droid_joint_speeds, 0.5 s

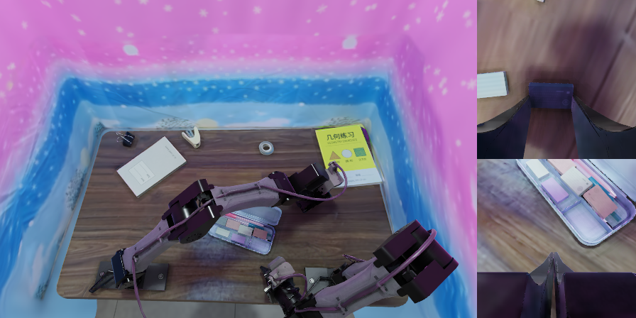R joints 124 78 23 -24 71 79, 23 -77 49, 75 58 -33, 60 -80 -2, 0. L joints -65 140 113 -22 0 0, 253 -237 22, 28 -60 -75, -91 -42 0, 42. Camera -90 -18 891, 49 2 -87, 3 -100 -1

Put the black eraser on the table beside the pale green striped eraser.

[0.00, 0.00, 0.00, 0.00, 0.00, 0.00, 1.00, 0.00, 0.00, 0.01, -0.01, 0.00, 0.00, 0.37]
